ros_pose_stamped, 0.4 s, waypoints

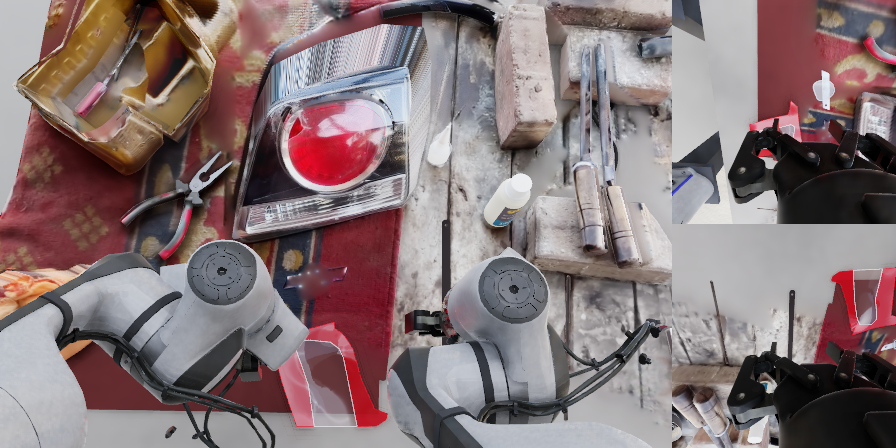R 345 -255 109, 6 2 -100, 2 100 2, 89. L 341 32 110, 1 1 -100, 100 6 1, 89. Camera 155 -89 1148, 32 0 -95, 1 -100 0
right_pose: {position: {x: 0.3449, y: -0.2554, z: 0.1093}, orientation: {x: 0.012, y: 0.999, z: 0.009, w: 0.031}}
right_gripper: {position: 0.0888}
left_pose: {position: {x: 0.3414, y: 0.0317, z: 0.1099}, orientation: {x: 0.686, y: 0.727, z: 0.009, w: 0.001}}
left_gripper: {position: 0.0888}

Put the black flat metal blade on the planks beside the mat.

right_pose: {position: {x: 0.3423, y: -0.2605, z: 0.1112}, orientation: {x: 0.010, y: 1.000, z: 0.003, w: 0.024}}
left_pose: {position: {x: 0.3333, y: 0.0337, z: 0.1143}, orientation: {x: 0.692, y: 0.722, z: 0.003, w: -0.002}}
